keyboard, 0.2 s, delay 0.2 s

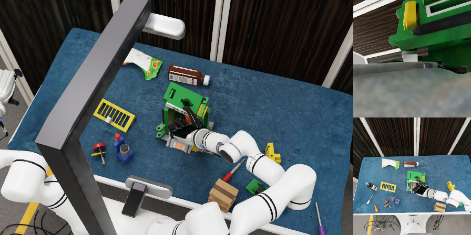R 22 1295 773, -13 -18 98, -30 95 13, 18, tips -14 82 137, -25 117 137, -27 81 80, -45 84 77, -63 89 72. L -506 1231 811, 24 89 39, 9 -42 90, 78, tips 12 57 144, 24 149 142, 30 85 81, 49 88 78, 67 93 74. Camera 1502, 0 87 50, 100 0 0

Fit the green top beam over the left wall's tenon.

R> f2 l1 x18 L> z6
